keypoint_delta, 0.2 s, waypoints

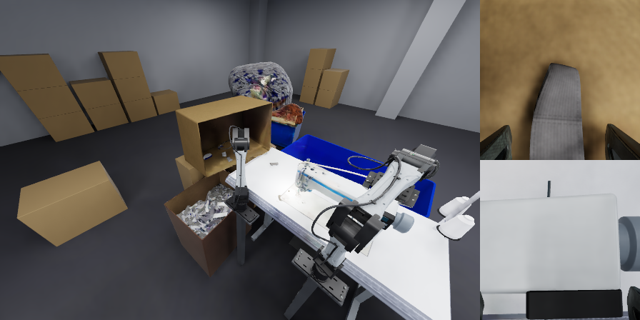R 556 479 426, 35 87 35, 71 0 -71, 98. L 1 753 1124, -1 83 56, 100 0 1, 65. Camera 792, 0 60 80, 100 0 0

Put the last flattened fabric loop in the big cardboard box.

R500500500 L501486495504499502495499502
